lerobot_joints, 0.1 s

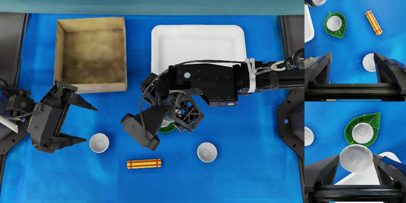R joints 0 16 -4 1 78 -50, 0 -37 148, 0 0 -100, 65 76 0, 55. L joints -8 -35 57 0 21 17, -42 159 177, -9 -73 -67, -92 32 -22, 69. Camera -167 5 798, 28 0 -96, 2 -100 0
{"right_j1.pos": -0.2, "right_j2.pos": 15.7, "right_j3.pos": -3.6, "right_j4.pos": 0.7, "right_j5.pos": 78.4, "right_j6.pos": -49.7, "right_grip.pos": 78, "left_j1.pos": -7.7, "left_j2.pos": -35.4, "left_j3.pos": 56.5, "left_j4.pos": -0.1, "left_j5.pos": 21.0, "left_j6.pos": 16.9, "left_grip.pos": 98}

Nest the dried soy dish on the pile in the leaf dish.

{"right_j1.pos": -0.2, "right_j2.pos": 15.2, "right_j3.pos": -1.0, "right_j4.pos": 0.7, "right_j5.pos": 76.2, "right_j6.pos": -38.7, "right_grip.pos": 20, "left_j1.pos": -10.9, "left_j2.pos": -34.4, "left_j3.pos": 53.7, "left_j4.pos": 0.4, "left_j5.pos": 33.5, "left_j6.pos": 19.0, "left_grip.pos": 100}
